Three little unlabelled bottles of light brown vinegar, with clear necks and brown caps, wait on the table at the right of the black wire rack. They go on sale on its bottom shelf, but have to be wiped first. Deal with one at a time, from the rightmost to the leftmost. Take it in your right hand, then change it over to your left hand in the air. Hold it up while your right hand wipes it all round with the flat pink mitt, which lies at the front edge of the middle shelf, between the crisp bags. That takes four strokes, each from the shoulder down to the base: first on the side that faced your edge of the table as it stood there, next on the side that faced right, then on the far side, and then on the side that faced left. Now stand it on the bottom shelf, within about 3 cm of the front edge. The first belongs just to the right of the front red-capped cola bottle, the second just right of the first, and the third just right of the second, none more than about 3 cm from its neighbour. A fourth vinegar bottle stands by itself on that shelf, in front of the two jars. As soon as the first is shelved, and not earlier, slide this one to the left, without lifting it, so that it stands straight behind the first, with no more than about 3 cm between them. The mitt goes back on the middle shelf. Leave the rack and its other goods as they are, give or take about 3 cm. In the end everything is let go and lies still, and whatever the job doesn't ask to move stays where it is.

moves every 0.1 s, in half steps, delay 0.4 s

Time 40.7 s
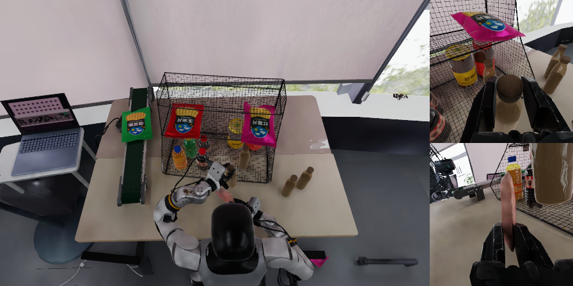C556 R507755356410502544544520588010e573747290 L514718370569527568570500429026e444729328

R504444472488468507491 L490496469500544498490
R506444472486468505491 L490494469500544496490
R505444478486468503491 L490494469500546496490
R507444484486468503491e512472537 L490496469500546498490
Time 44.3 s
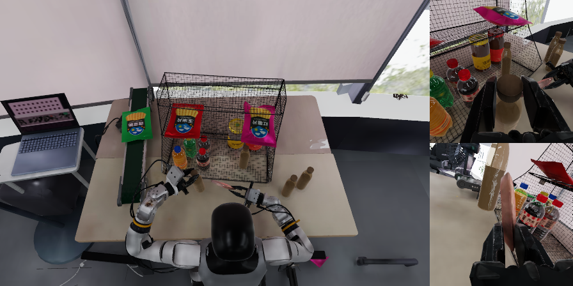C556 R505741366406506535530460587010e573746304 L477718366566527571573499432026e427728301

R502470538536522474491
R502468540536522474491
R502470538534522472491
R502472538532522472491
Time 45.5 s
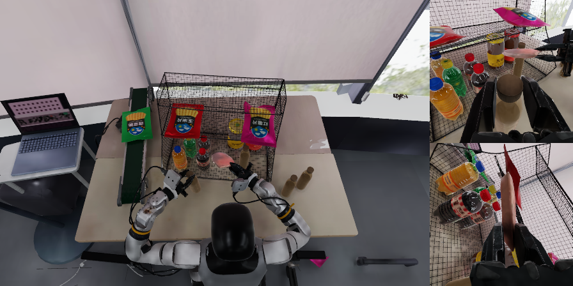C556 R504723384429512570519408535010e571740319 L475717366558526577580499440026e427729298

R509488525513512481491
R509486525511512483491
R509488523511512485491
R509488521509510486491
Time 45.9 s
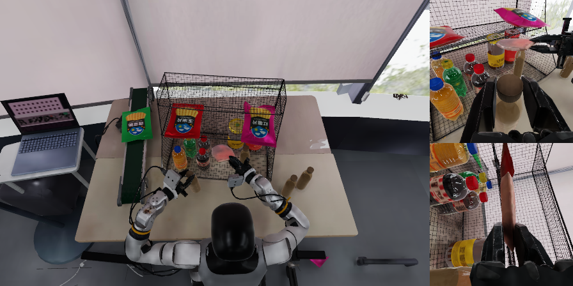C556 R504720389437514576507403523010e570737324 L475717366558526577580499440026e427729298

R507488520509510486491
R507486520511510487491
R507488518509510490491
R507492512506508494491
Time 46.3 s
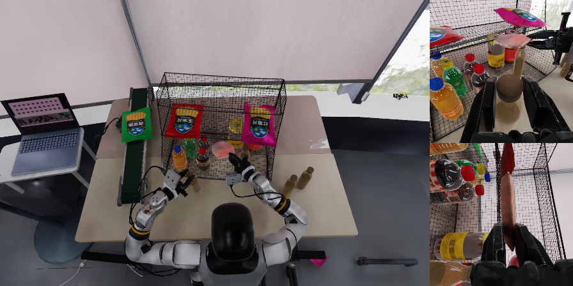C556 R504718391441515579499402518010e569734327 L475717366558526577580499440026e427729298

R507492510504506498491
R506490508
R506490506
R506490506
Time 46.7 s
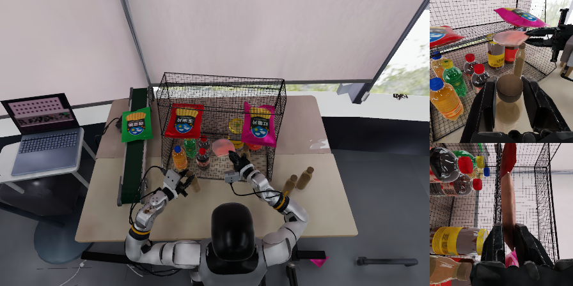C556 R504717393444516582494401515010e569733329 L475717366558526577580499440026e427729298

R506490506
R506490506
R506490506
R504490506
R504494506
R502496504
hold
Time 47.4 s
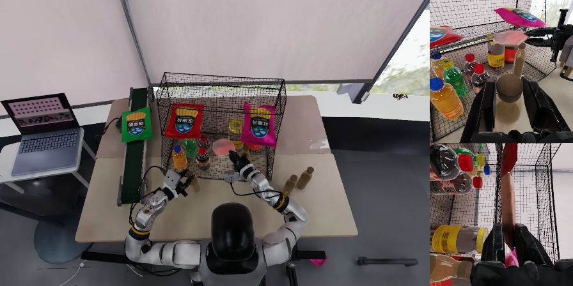C556 R504717393445515582494401514010e569733329 L475717366558526577580499440026e427729298

hold
hold
hold
hold
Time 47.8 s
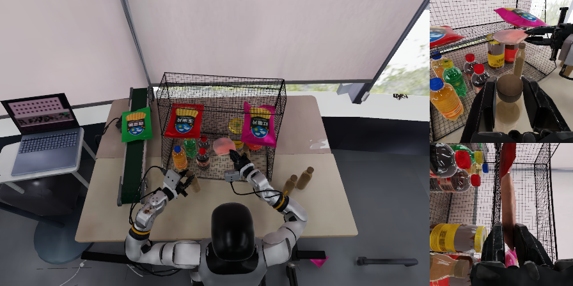C556 R505716394446514583494401513010e568733330 L475717366558526577580499440026e427729298

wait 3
R502500508500504500491
R501500518500506500491
R500504538500516500491
R499510554498522498491
R500514564498526498491
R506518568498528498491
R503528550498520498491
R506532534500512498491
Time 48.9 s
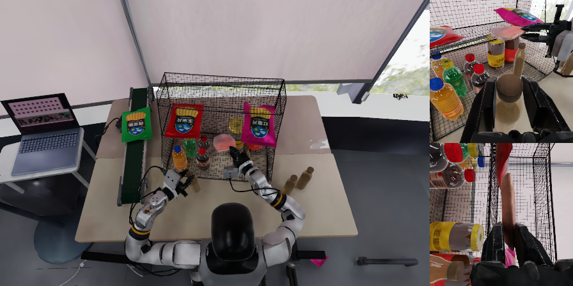C556 R504715401454513588496401513010e564732333 L475717366558526577580499440026e427729298

R505526516500506496491
R500520506
R496514500
R494508500
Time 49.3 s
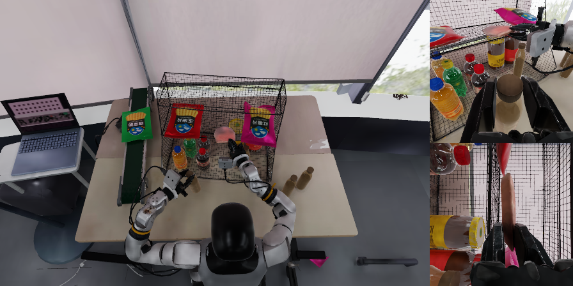C556 R506719410464514592498401514010e558732336 L475717366558526577580499440026e427729298

R496504498
R496504498
R496502498500498500529
R496502498500498500529
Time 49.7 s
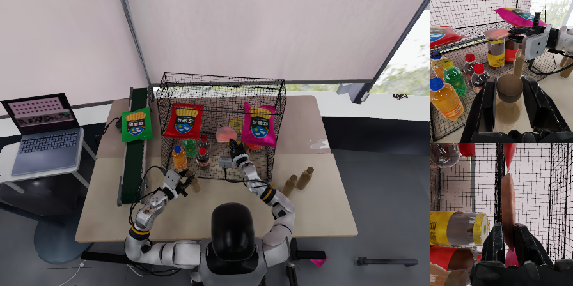C556 R506721410465515593497401515010e558733336 L475717366558526577580499440026e427729298

R496502498500498500521
R496502498
R496502498
R496504498
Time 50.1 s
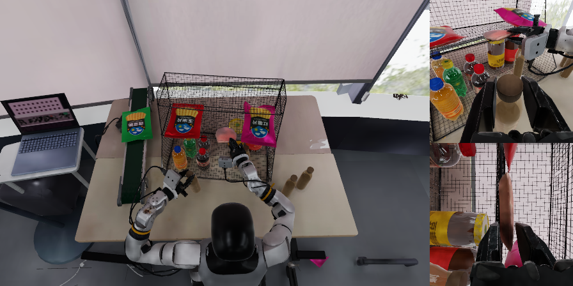C556 R506721411466515593497401515034e558733336 L475717366558526577580499440026e427729298

R496504498
R501502488
R505502480
R512498459
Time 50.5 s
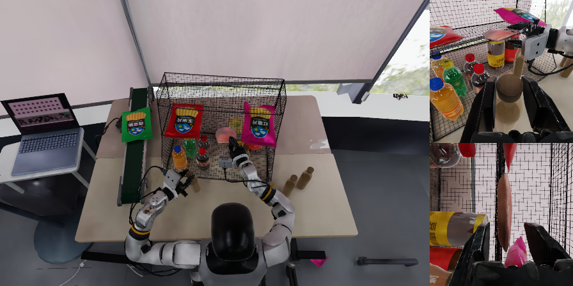C556 R506721410465514593497401514037e558733336 L475717366558526577580499440026e427729298

R523494443
R525512443496500508500 L506504506500496502490
R523530451489502517500 L513510513500494502490
R522550467481504525511 L530524528498486502490
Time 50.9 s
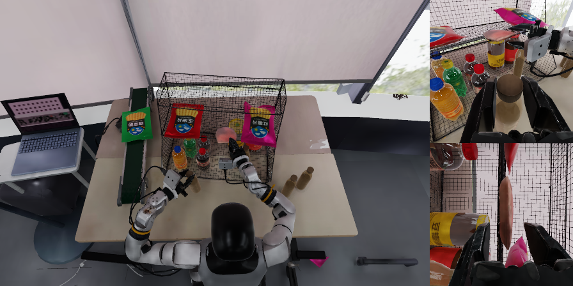C556 R506722407464516592497401515037e560734334 L475717366558526577580499440026e427729298

R521556475478504529511 L548536535494482502490
R525562481476504529506 L554542543494476504490
R531560484476506529500 L556548543492476504490
R535556484478508527500 L556550543492474506490
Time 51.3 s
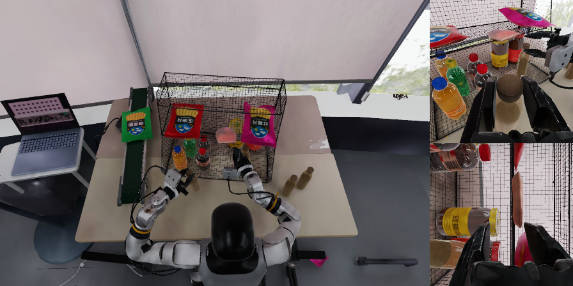C556 R511727399465519592504402522042e564739327 L475718369553526581584500445026e428729301

R537554484480508527500 L556550541490474505490
R539552486480510527500 L558552539490474505490
R539554490478510527500 L554552541492474508490
R536560500476510529500 L550544543496478508490
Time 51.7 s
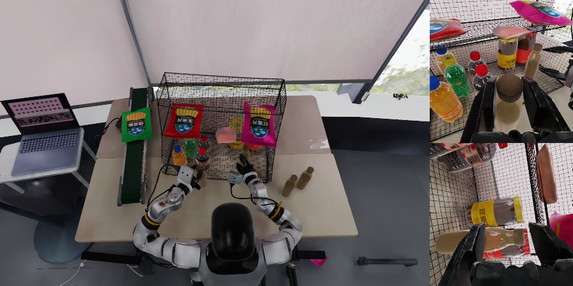C556 R518739396466527590521409535048e566745320 L484724377540529587591499459026e433732311

R533566510474510531500 L541536546498482508490
R521564519474508531500 L527522552502488508490
R513560523476508529500 L517510549504494506490
R507546516481504521500 L508500539504498506490
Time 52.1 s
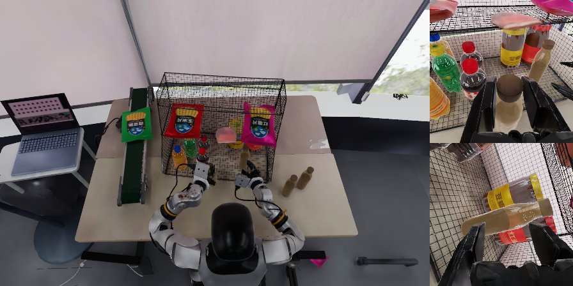C556 R526750395468533589538418544048e567748313 L494733385526535590596498473026e443737322

R503530510487502515500 L512496533
R500520506491500510500 L512492529506504502490
R496516504494500508500 L512492527506504502490
R494512502494500508500 L513490523506504502490
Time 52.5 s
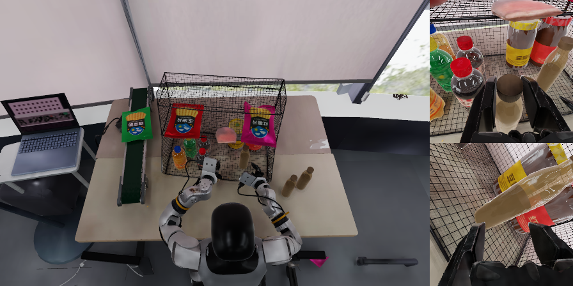C556 R530760399468540586553432551048e565750312 L495738394518538591598500480026e449738326

R494508500496498506500 L515490517506504502490
R492504500 L513492511508504500490
R492502498 L514494509508504502490
R492500496 L514494507506506502490
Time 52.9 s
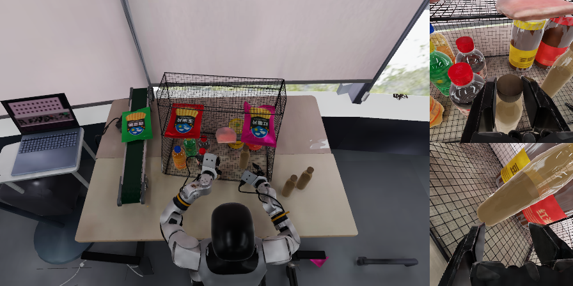C556 R531763401467542585557437553048e564750313 L495740399518539590598500481026e451737328

R492500496 L512498503504506502490
R492500496 L512502499504506504490
R492500496 L512500497504504504490
R492500496 L512500495502504504490
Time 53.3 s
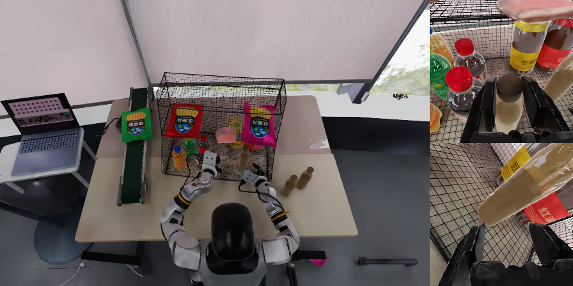C556 R531763401467542585557437553048e564750313 L495740401518537591598499481026e451737328

R492500496 L510500495
R492500496 L512502495500504504490
R494500498 L512500495500504504519
R496502498 L512500495500504504519
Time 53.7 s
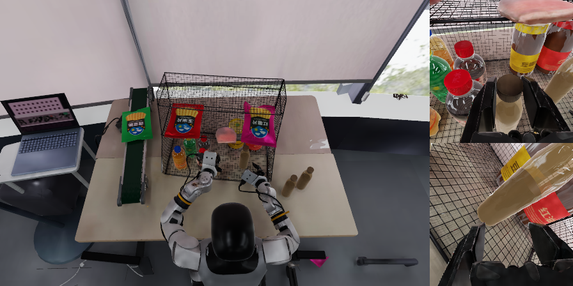C556 R531764401467542585557438553048e564750313 L495740401519536592598499480026e451737328

R496502498 L512500495500504504516
R496502498 L512500495500506504500
R498502498 L512500495500506504500
R498502498 L512500495500506504500
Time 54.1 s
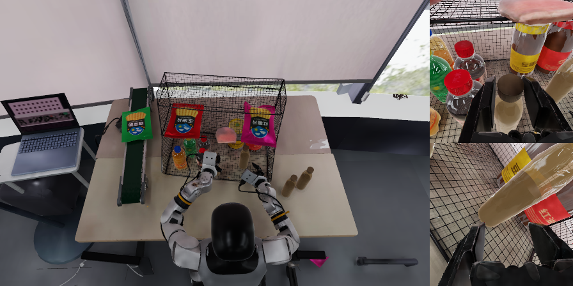C556 R531763401466542584557438554048e564750313 L495740401518536592598499481043e451737328

L512500495500504504500
R496502498 L512500495502504504500
R496502498 L512500495502504504500
L512500495502504504500
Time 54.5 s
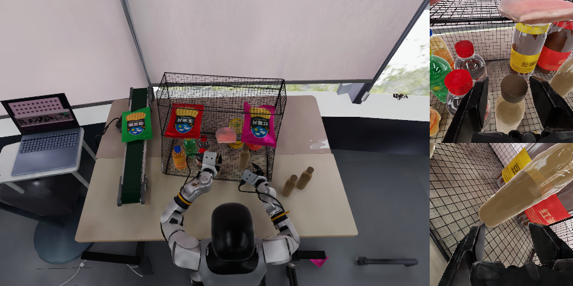C556 R531763401466542584557438554048e564750313 L495740401518536591598499481044e451737328

L512502493500506504500
L514502493500506504500
L512502493500506506500
L512502493500504506500
L512502493500506504500
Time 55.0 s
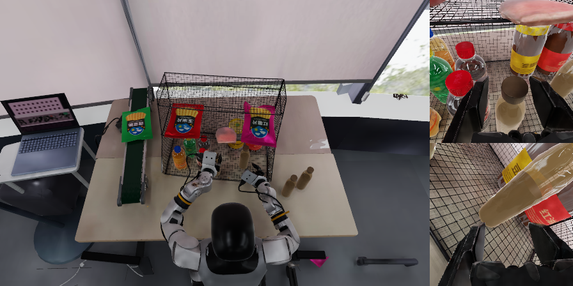C556 R530763401465542584557438554048e564750313 L495740402518535592598499481044e451737328

L514502493500506504500
L514502493500506504500
L514502493500504504500
L514502493500504504500
L514502493500506504500
L512502493500506504500
L512500493500506504500
R500500504 L509500482500504504500
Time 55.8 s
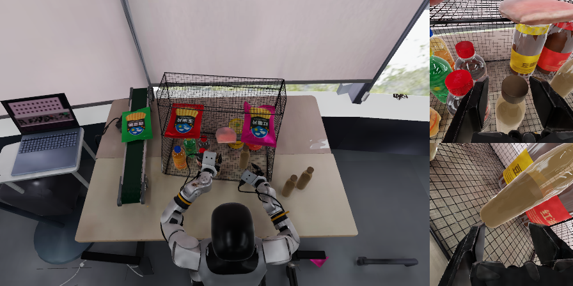C556 R530763401465542584557438554048e564750313 L495740402518535592598499481044e451737328

R496500506 L508502472500504506500
R493500518 L501500448500506504500
R488500527 L498496430502508504500
R488502533 L495482420504522502500
R486502533500496500500 L493470419508536502500
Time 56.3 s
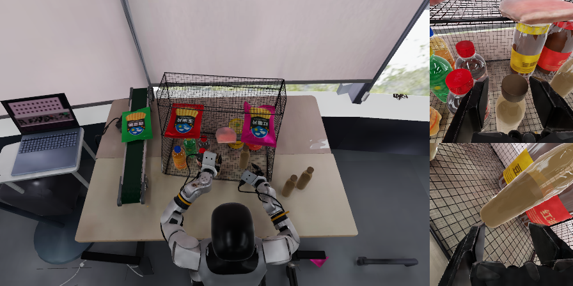C556 R530764401465542584557438554048e563750314 L495740400517535592598499482044e450738326

R478500529500482498500 L490464425508546500500
R469500522500468500500 L496462428508552498500
R459502516500458500500 L496458436508552496500
R459502514500454502500 L491458439508552496500
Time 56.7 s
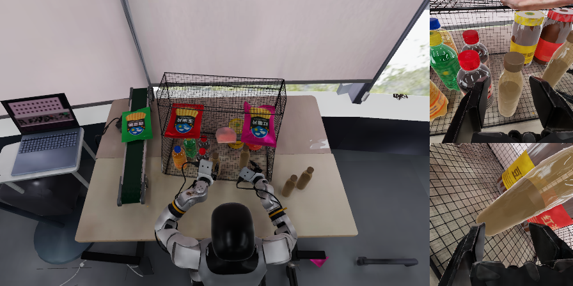C556 R528763406465542584556438555048e561748319 L490738387526534590596500472044e441737317

R457502512500456502500 L491458441508552494506
R455500511500460502500 L485460443508550494506
R453502509498470502500 L486468457506538496500
R452504505498478502500 L488474469506526498500
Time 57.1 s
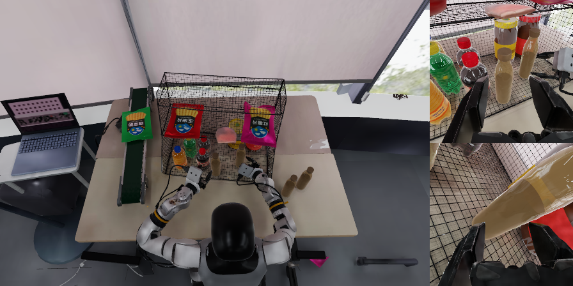C556 R522763410449542575544437565048e560745325 L487733377549531582586500449044e431732308

R452502505498484502500 L495490482502514500500
R454500505500488500500 L496502492
R452500505500488498500 L500508498
R454500507500490498500 L500512498
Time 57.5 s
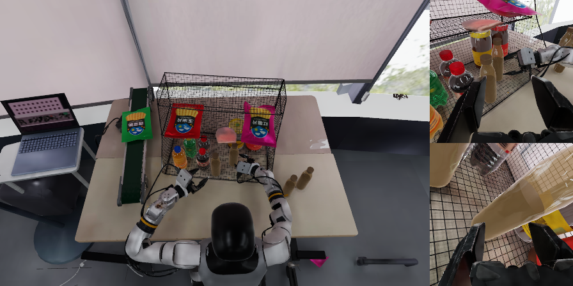C556 R513764411435542564531438572048e555740332 L485726368569525568571499429049e427728300

R468498504502492498500 L500512498
R478500505 L500512498
R476498505 L500512496
R472494506502496498500 L500512496
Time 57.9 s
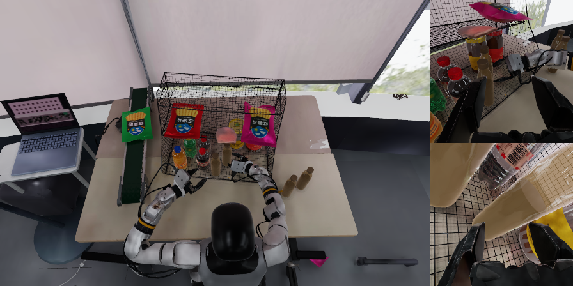C556 R505764412431542559526439575048e549737336 L485725368570523567569500428049e426727299

R474494505e467476516 L500512496
R476494503 L502510498
R480496503 L502512496
R478496503 L502512496
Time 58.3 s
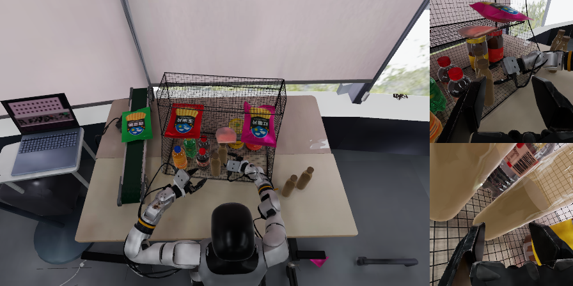C556 R501764413430542558525439575048e544734338 L484725368570523567569500428049e426727299

R480494503 L502510498
R482494503 L502510496
R488494505 L502510498
R490494505 L502510498
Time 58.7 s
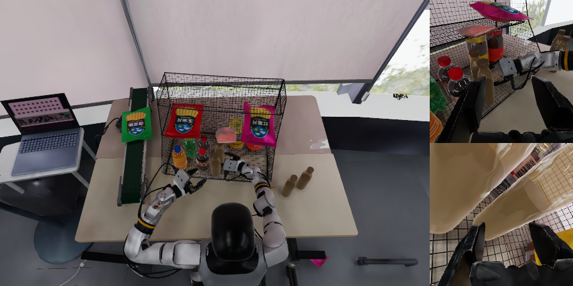C556 R497765413430542558525439575048e540732340 L484725368570523567569500428049e426727299

R494494506 L502510498
R494494506 L502510498
R494494504 L502510498
R496494504 L502508498
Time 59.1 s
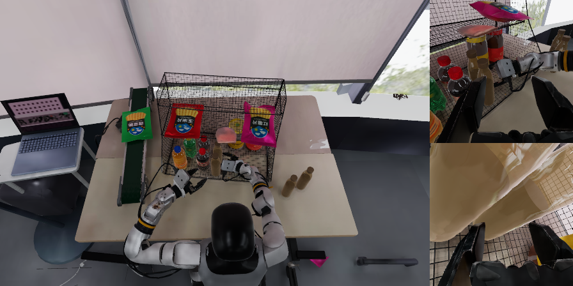C556 R496765413430542558525439575048e539731340 L484725368570523567569500428049e426727299

R498496504 L502506498
R498498504 L502506498
R498498504 L502504498
R498498504 L502504498
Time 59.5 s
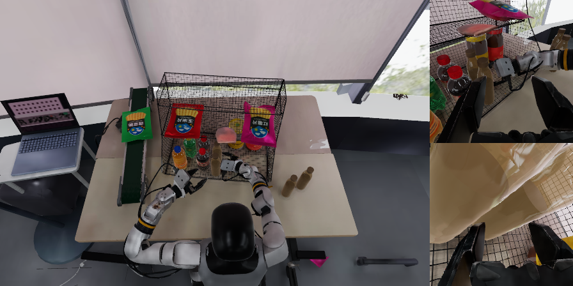C556 R495764413430542558524438575048e539731340 L484726368570524567569500428049e426727299

L502504498
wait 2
R508500496
R508500492
R515500485
R536504468498502500500e585572451
R549496455e602578434
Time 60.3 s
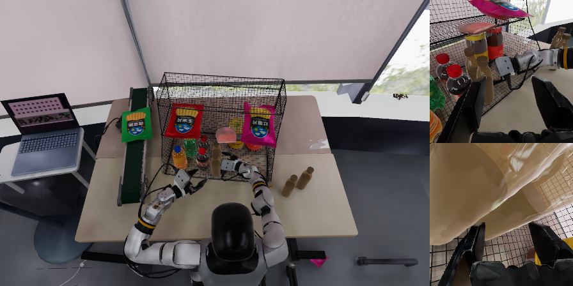C556 R495764413430542558524438575048e540732340 L485726367570525567569499428049e426727299

R539468446499510510500
R539464450497514514500
R549470449495522518500
R555470451495524518500
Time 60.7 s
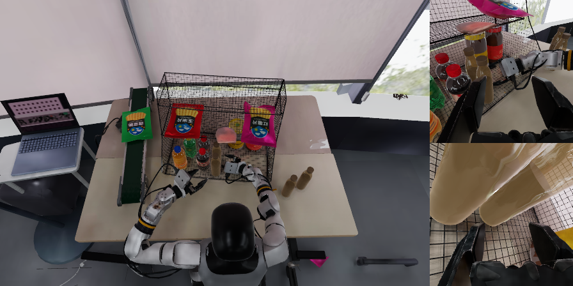C556 R503768408431544557523438575048e548738334 L485726367570525566569499427049e426727299

R561474449493526520500
R565474452493528520500
R567476450493528518500
R567480450495528518500
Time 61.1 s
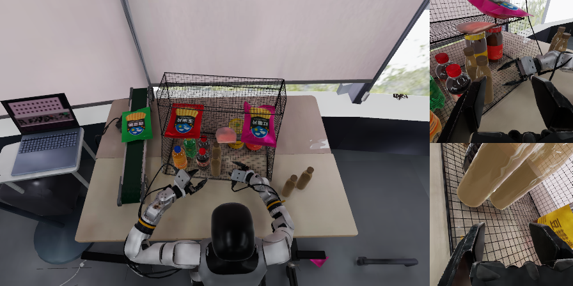C556 R511764397434541563536443574048e562747319 L485726367570525566569499427049e426727299

R569482450497526516500
R571484450497526516500
R573486452497524516505
R571490450495522516505
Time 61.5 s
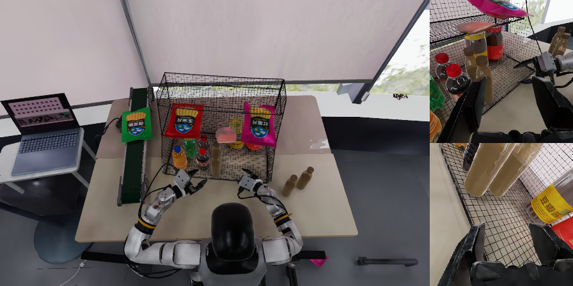C556 R521761389440538570550450571048e567750308 L485726367570525566569499427049e426727299

R571492450497522514500
R571490448497520514500
R573492448499520514500
R571494446499518514500
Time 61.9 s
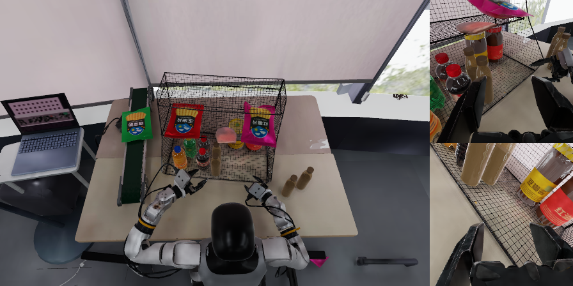C556 R532761380446535577564458564052e570750294 L485726367570525566569499427049e426727299

R571496446499518512500
R571496448497516512500
R575496452497518514500
R579500454497518514500
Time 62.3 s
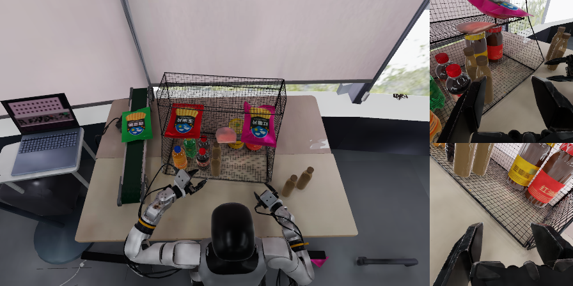C556 R544760372453532582575465557052e571747282 L485726367570525566569499427049e426727299

R586504459497520516500
R590504465495520516500
R594506475495520518500
R595506483495520518500
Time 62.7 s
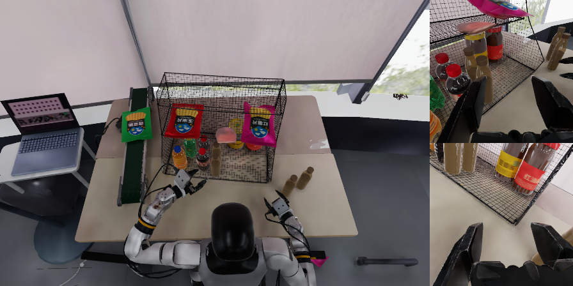C556 R555759364458528586582472549052e570744273 L485726367570525566569499427049e426727299

R594506495495520518505
R594504505495520518505
R591504515495518518500
R585508515493518516500
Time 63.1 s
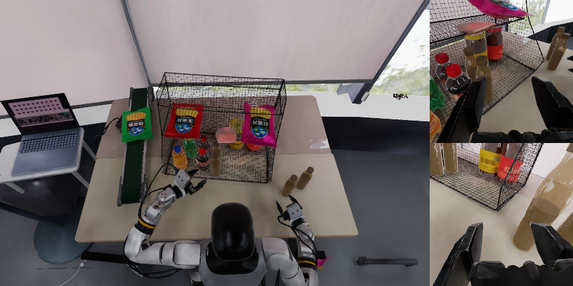C556 R569760361464524590590482541052e569743271 L485726367570525566569499427049e426727299

R568510508491514512500
R558510501491512510500
R552508501494510508500
R548506501496510506500
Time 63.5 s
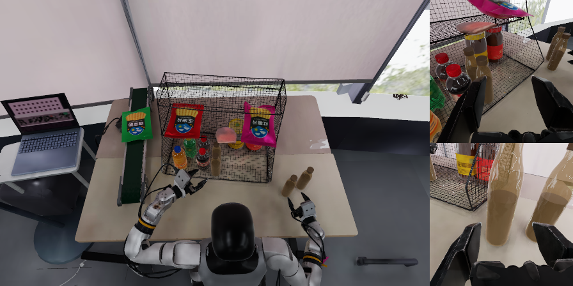C556 R582759366469519593594492533057e572744276 L485726367570525566569499427049e426727299

R544506499496510506500
R538506494496508504500
R533504492494506502500
R531504492494506502500
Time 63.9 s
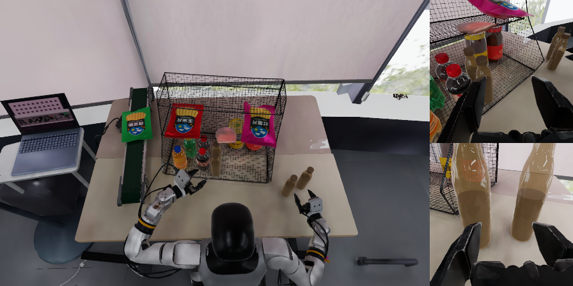C556 R589760370473518594596499528057e574745281 L485726367570525566569499427049e426727299

R530502494496506502500
R530502494496506502500
R531502492496506502500
R525502489
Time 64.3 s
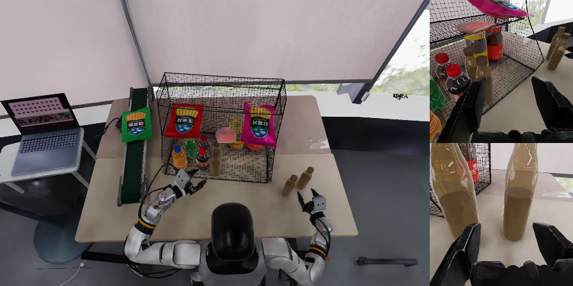C556 R592760371474519595596501526057e574745284 L485726367570525566569499427049e426727299

R521502487
R517502487
R517500487
R517500487
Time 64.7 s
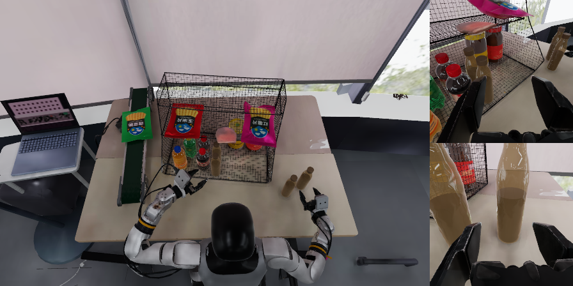C556 R594760372475518595597503525057e575745285 L485726367570525566569499427049e426727299

R517500487
R517500487
R515500487
R515500487
R515500487
R515500487
R515500487
R513500491
R506498494
R504500496
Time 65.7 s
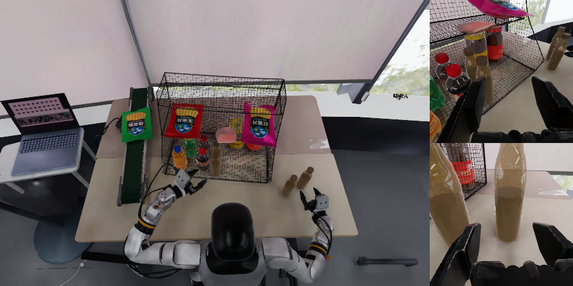C556 R595761371476519595597503524057e575745285 L485726367570525566569499427049e426727299

R504500496
R502500496
R502500496
hold
